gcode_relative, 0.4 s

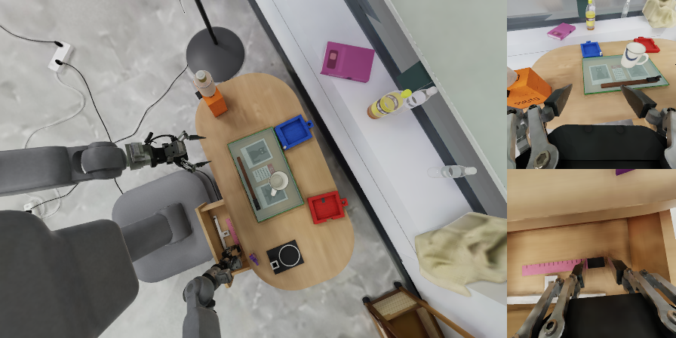R 211 -244 -86, 43 0 -90, 2 -100 1, 45. L 297 222 193, 81 -10 -58, -13 -99 -2, 88. Camera 411 54 841, 2 6 -100, 93 -37 0

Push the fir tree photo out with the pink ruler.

T1 G91 G1 X0.9 Y-0.7 Z0.1 A0.0 B0.0 C0.0 S41.0
